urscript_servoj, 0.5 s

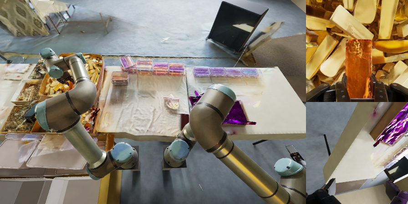R joints -42 -90 105 -101 -39 -65, -56 -745 313, 62 -48 -62, 78 50 39, 87. L joints 119 -61 74 -103 -90 -161, 537 624 182, 1 0 -100, 19 -98 0, 41. Camera -161 1 1050, 51 -3 -86, -3 -100 1
servoj([-0.7294, -1.5751, 1.8347, -1.7644, -0.6721, -1.1430]) # right
rq_move(1) # right
servoj([2.0830, -1.0589, 1.2839, -1.8050, -1.5679, -2.8064]) # left
rq_move(135) # left

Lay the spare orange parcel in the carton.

servoj([2.0829, -1.0541, 1.3015, -1.8268, -1.5679, -2.8058]) # left
rq_move(93) # left
